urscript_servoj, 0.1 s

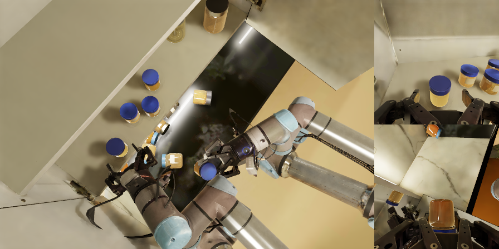R joints 90 -140 152 -160 -27 309, 211 151 625, 39 90 -22, -87 28 -40, 53. L joints 82 -124 127 -153 -95 183, 443 271 692, 84 -20 -50, -23 -97 0, 88. Camera 233 227 1420, 14 -20 -97, -81 -59 0
servoj([1.5717, -2.4508, 2.6448, -2.7993, -0.4629, 5.3904]) # right
rq_move(102) # right
servoj([1.4349, -2.1706, 2.2141, -2.6672, -1.6536, 3.1964]) # left
rq_move(0) # left

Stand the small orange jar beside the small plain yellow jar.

servoj([1.4689, -2.3649, 2.5399, -2.6843, -0.4530, 5.3817]) # right
rq_move(219) # right
